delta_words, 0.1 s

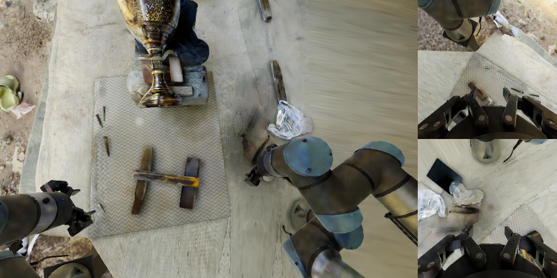R 230 638 47, 0 100 0, -60 0 -80, 80. L -290 593 -62, 0 100 0, -61 0 79, 70. Camera 820, 11 97 21, 99 -11 0

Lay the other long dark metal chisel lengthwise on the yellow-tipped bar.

done
